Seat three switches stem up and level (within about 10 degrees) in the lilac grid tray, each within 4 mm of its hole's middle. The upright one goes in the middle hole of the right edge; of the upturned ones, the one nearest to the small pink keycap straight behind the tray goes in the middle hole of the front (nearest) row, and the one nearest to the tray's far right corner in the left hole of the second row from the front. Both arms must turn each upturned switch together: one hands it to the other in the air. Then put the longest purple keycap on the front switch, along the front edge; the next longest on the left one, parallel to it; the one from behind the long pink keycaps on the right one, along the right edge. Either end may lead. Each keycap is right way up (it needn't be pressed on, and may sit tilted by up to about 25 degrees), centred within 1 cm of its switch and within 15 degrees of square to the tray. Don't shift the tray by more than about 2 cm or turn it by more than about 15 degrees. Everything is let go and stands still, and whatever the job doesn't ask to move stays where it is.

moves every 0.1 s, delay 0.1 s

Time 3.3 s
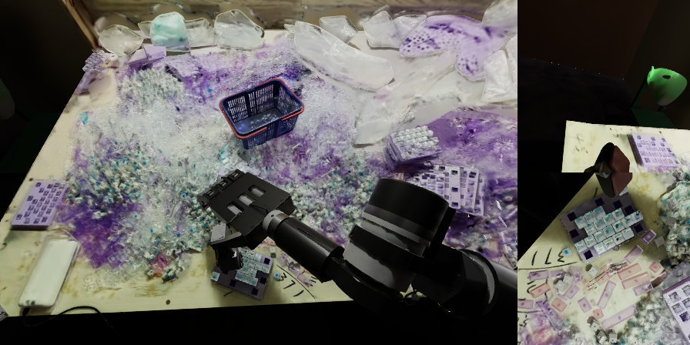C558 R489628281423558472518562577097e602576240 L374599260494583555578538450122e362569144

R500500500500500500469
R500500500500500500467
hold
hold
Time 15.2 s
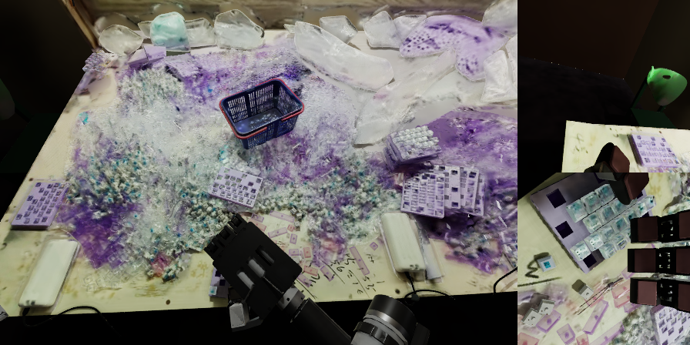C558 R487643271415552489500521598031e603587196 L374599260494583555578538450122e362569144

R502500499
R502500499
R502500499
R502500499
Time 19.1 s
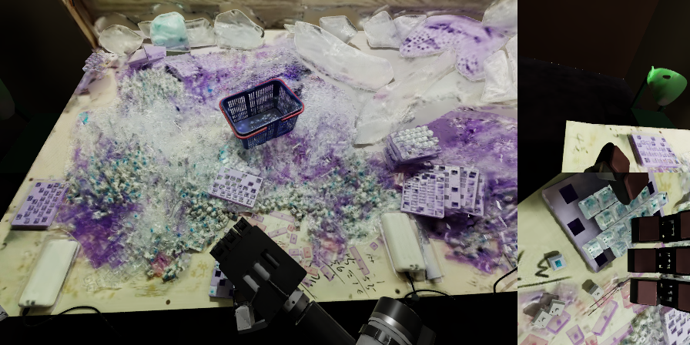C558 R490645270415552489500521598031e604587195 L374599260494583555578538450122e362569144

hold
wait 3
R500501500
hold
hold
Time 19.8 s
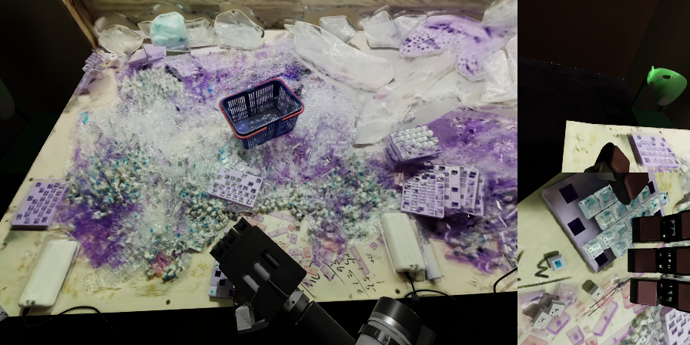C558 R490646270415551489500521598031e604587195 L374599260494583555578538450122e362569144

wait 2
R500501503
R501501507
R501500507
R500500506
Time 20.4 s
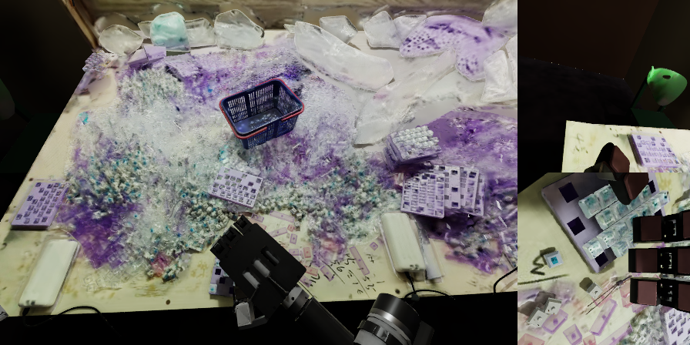C558 R490646271415551489500521598031e604587196 L374599260494583555578538450122e362569144

R500501506
R501501504
hold
hold
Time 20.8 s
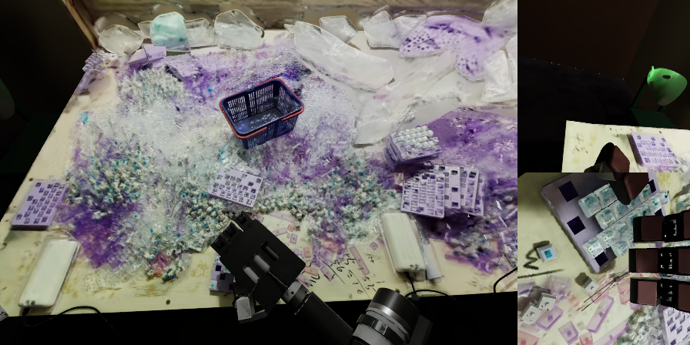C558 R490646273415551489500521598031e604587198 L374599260494583555578538450122e362569144

R500498501
R500496501
R500489500
R500483500
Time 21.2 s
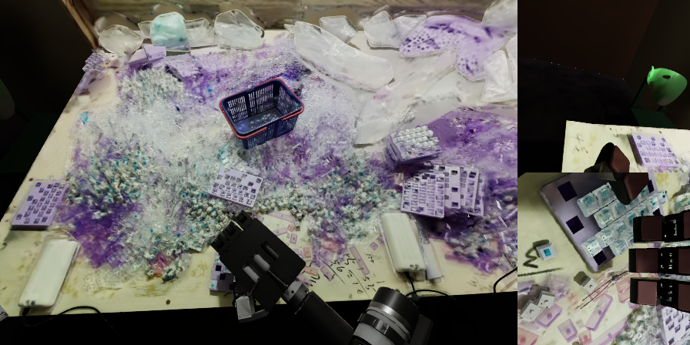C558 R490645273415552489500521598031e604587198 L374599260494583555578538450122e362569144

R500490500
R500498500
hold
hold
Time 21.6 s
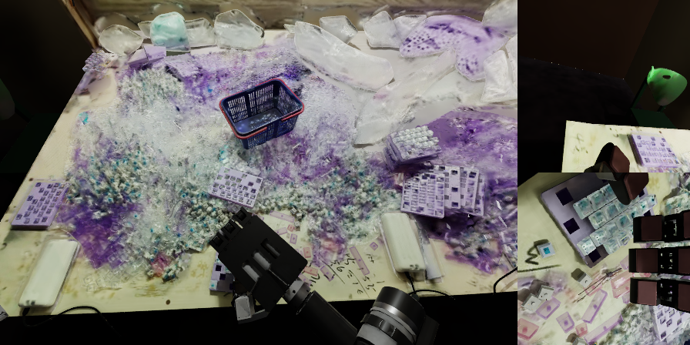C558 R490641273415552489500521598031e605587197 L374599260494583555578538450122e362569144

R501500500500501500510
R501500500500501500510
hold
hold
hold
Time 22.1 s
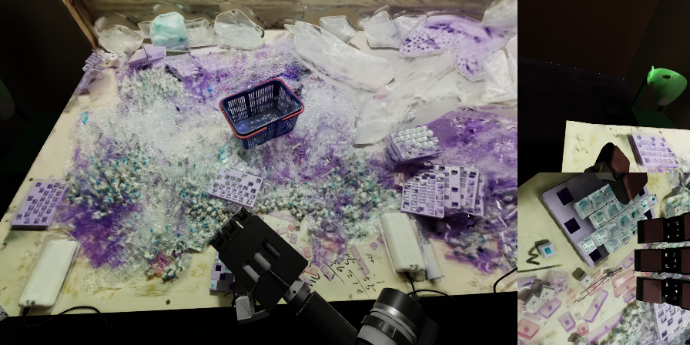C558 R490641273415552490501521598040e605587196 L374599260494583555578538450122e362569144

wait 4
R500500500500500500486
R500500500500500500486
hold
hold
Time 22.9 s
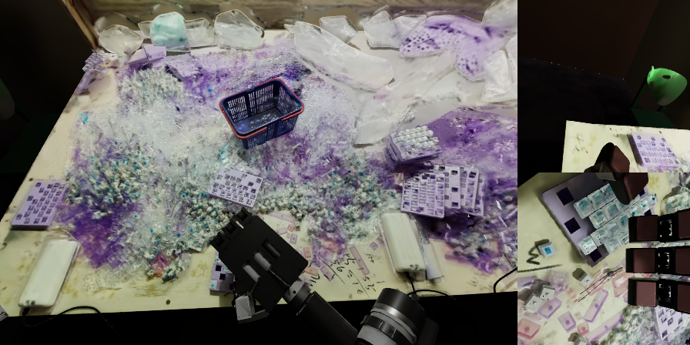C558 R490641273415552490501521598027e605587196 L374599260494583555578538450122e362569144

hold
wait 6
R502500502501501500500e500500498
R509502506505503500500e499500493
R518504508509505500500e498499486
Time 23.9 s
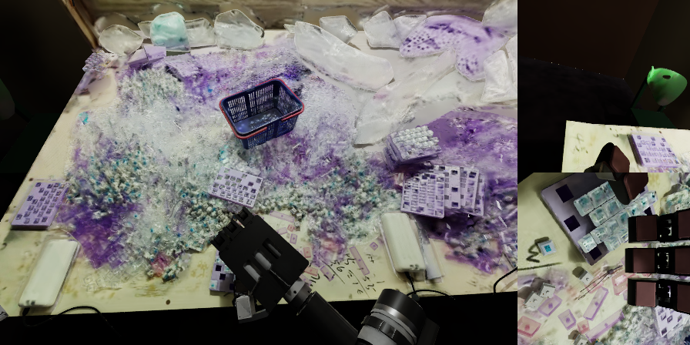C558 R491641274415552492502519598026e605587195 L374599260494583555578538450122e362569144

R524506507511506499500e497498480
R528507502513506498500e497497476
R529507494513505498500e497496475
R527508486511503498500e498496476
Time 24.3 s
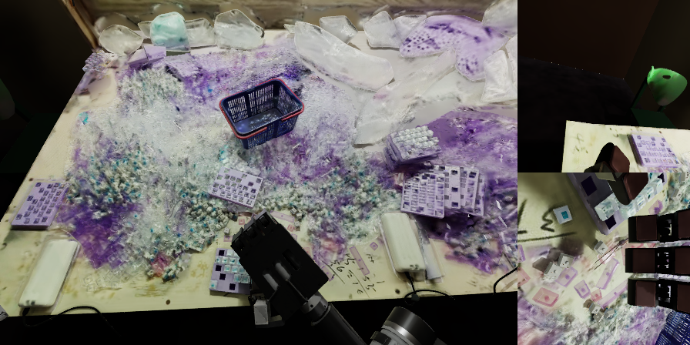C558 R502643277415552510511499599026e604586187 L374599260494583555578538450122e362569144

R523507483510502498500e498496479
R517506484508501498500e498496484
R509504488504500499500e498498490
R503502495e500499496
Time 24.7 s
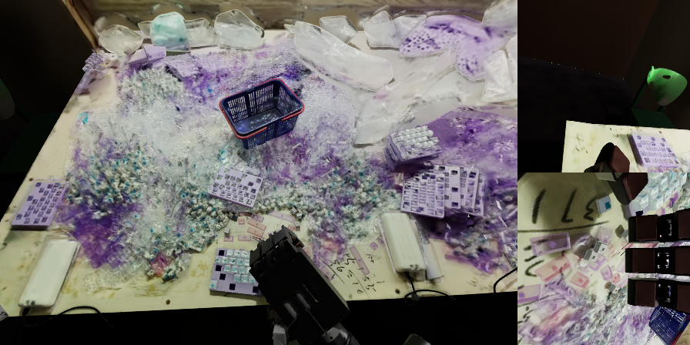C558 R510645271417552519513485598026e603584179 L374599260494583555578538450122e362569144

hold
hold
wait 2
R501501501500502500500
R501502501500503500500
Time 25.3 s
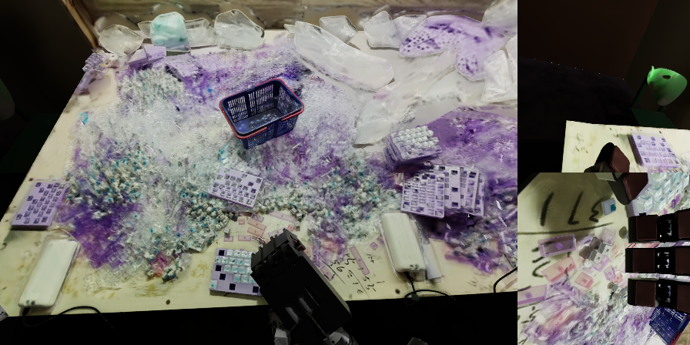C558 R511646270417552520514484598026e603584178 L374599260494583555578538450122e362569144

R500502500500503500500
R500502500500503500500
R500502500499503500500
R500502500499504500500
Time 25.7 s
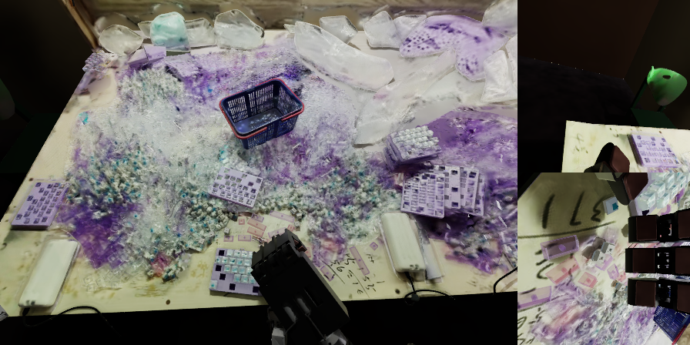C558 R511646270418552524518484597026e600583178 L374599260494583555578538450122e362569144

R500502500
R499502500
R500502500
R500502500
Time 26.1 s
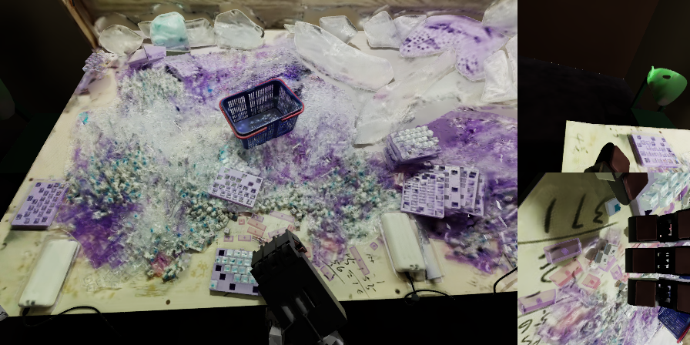C558 R511647270419553526521485597026e597583177 L374599260494583555578538450122e362569144

R500502500
R500502500
R500502501
R500502501
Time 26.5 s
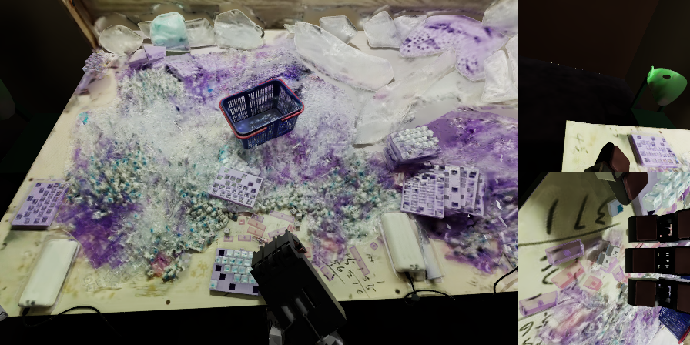C558 R511648270419553526521485597026e597583178 L374599260494583555578538450122e362569144

R500502500
R500503500
R500503500
hold
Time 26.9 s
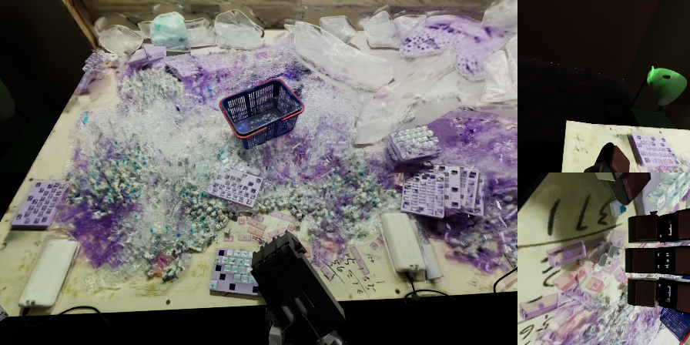C558 R511649270419553526521485597026e596583179 L374599260494583555578538450122e362569144

R500502500
R500502500
R500502500
R500502500
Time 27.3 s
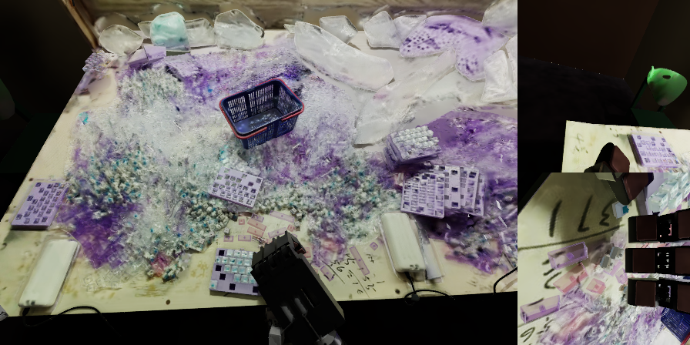C558 R511650270419553526521485597026e596583180 L374599260494583555578538450122e362569144

R500502501
hold
R500502500
hold
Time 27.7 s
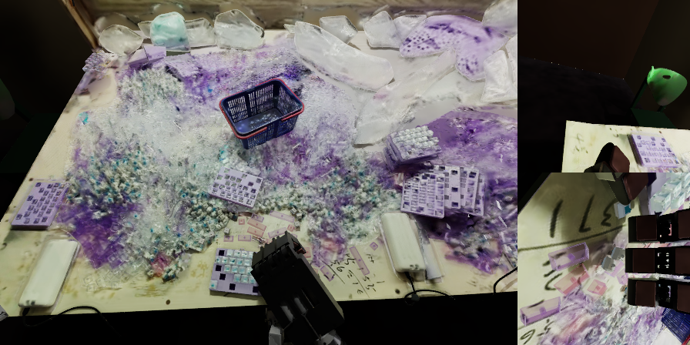C558 R511651270419553526521485597026e595583180 L374599260494583555578538450122e362569144

hold
hold
hold
R500500500500500500488
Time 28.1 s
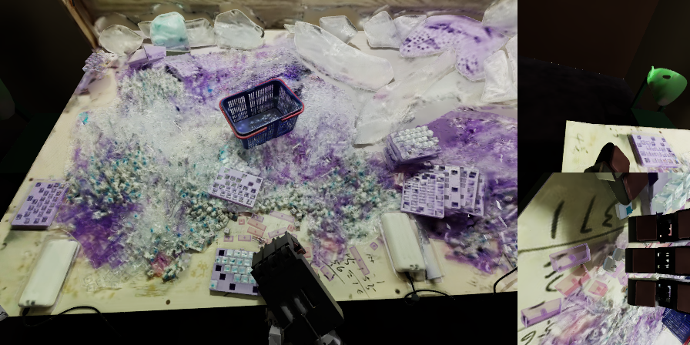C558 R511651270419553526521485597026e595583181 L374599260494583555578538450122e362569144

R500500500500500500488
hold
hold
hold
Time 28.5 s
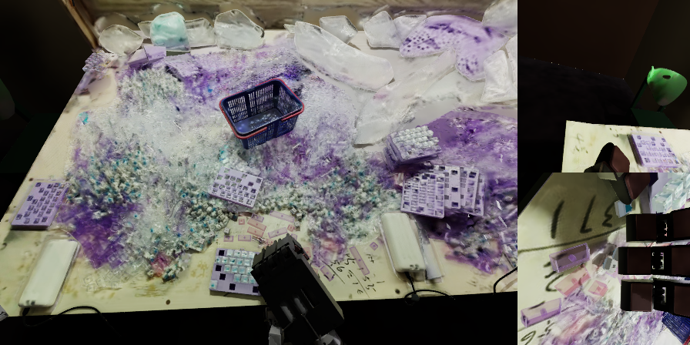C558 R511651270419553526521485597014e595583180 L374599260494583555578538450122e362569144

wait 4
R500498500
R500496500
R500488500
R500481500
R500489499
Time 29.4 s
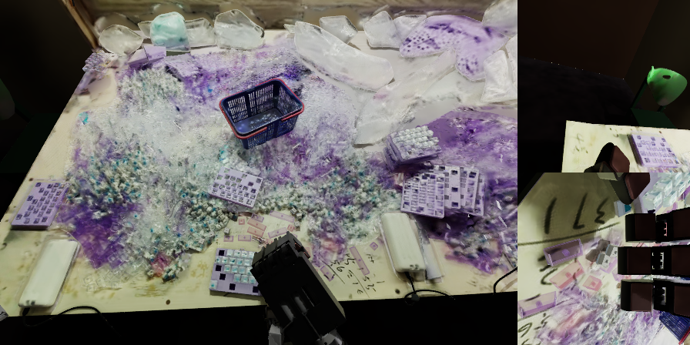C558 R511647271419553526521485597014e597583178 L374599260494583555578538450122e362569144

R500498499
hold
hold
R497498500e499500502
R491494500501501501500e499502505
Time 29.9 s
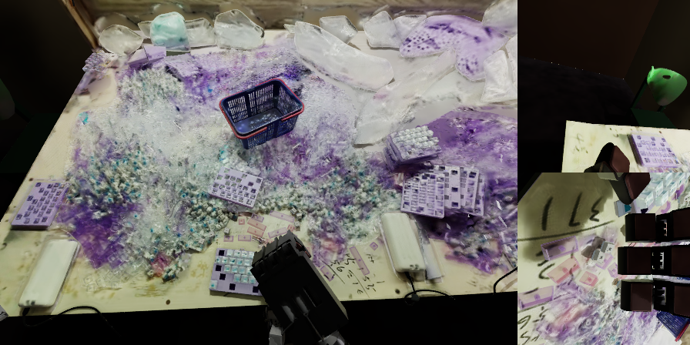C558 R511646270419553526521485597014e598583177 L374599260494583555578538450122e362569144

R484490501e498503511
R481491500e499504513
R482494498e499503514
R486497497e499503512
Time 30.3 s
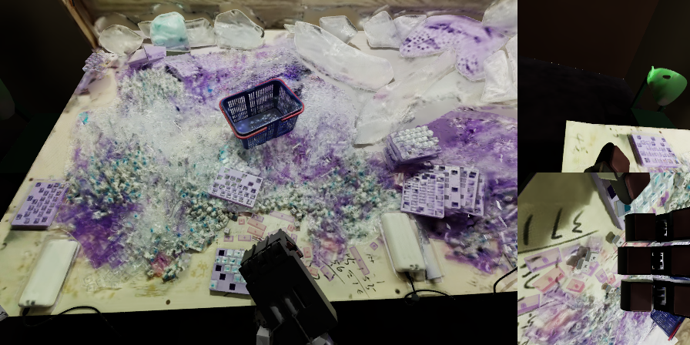C558 R505642270419552527522484596014e598584180 L374599260494583555578538450122e362569144

R491499498500500499500e500502508
R497500500e500501503
hold
hold
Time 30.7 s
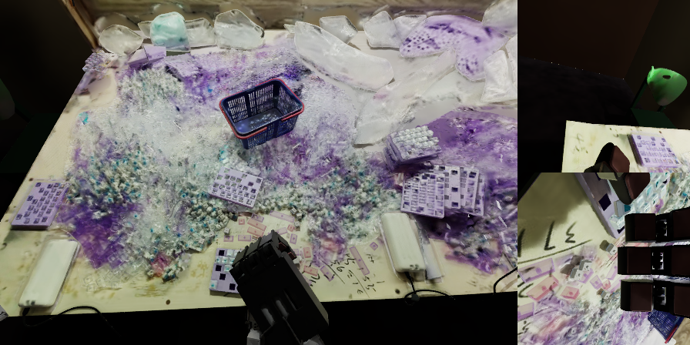C558 R502642270419552528522484596014e598585184 L374599260494583555578538450122e362569144

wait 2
R499501499499495500500
R498501499499491501500
R500500501500490500500
R500501500499490500500
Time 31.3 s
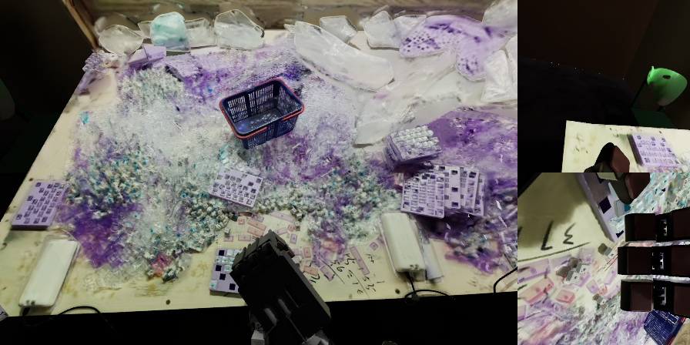C558 R501642269417552519514486598014e603586187 L374599260494583555578538450122e362569144

R500501500499490500500
R500501501500490500500
R500501501500490500500e514501513
R499502500500490500500e513500512
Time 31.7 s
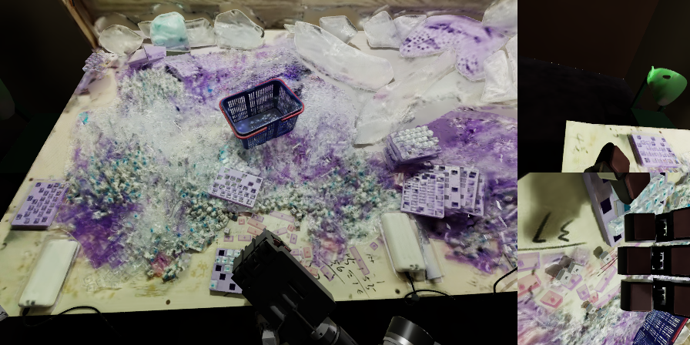C558 R500643269414552504498488599014e612587194 L374599260494583555578538450122e362569144

R500501501500491500500
R500501501500495500500
R501502502
R500503500
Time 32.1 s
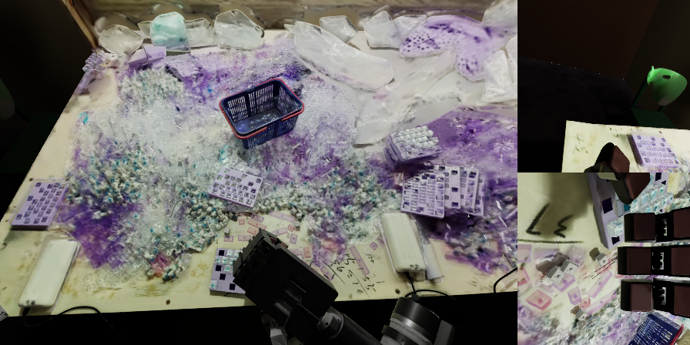C558 R500643269414551496488488599014e616587198 L374599260494583555578538450122e362569144

R500502500e494500492
Re494500490
R501502501
R500502500
